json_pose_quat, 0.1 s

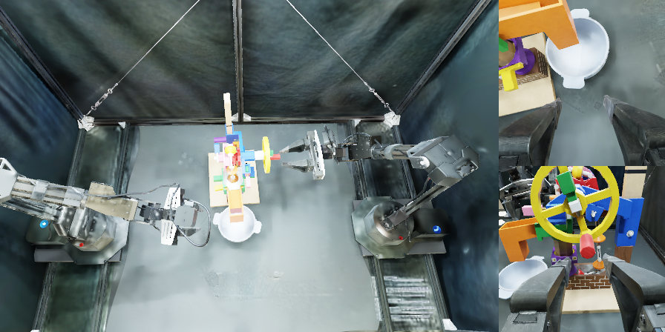R 176 -134 193, -7 100 1, 100 7 -1, 32. L 0 124 144, 8 -65 -76, -97 12 -20, 44. Camera -251 -6 1043, 43 -2 -90, -2 -100 2
{"right": {"position": [0.176, -0.134, 0.193], "rotation": [0.521, -0.482, -0.513, -0.482], "gripper": 0.032}, "left": {"position": [0.000, 0.124, 0.144], "rotation": [0.189, 0.595, -0.724, 0.294], "gripper": 0.044}}

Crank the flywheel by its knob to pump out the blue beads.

{"right": {"position": [0.177, -0.122, 0.198], "rotation": [0.522, -0.479, -0.511, -0.487], "gripper": 0.033}, "left": {"position": [0.001, 0.124, 0.144], "gripper": 0.045}}
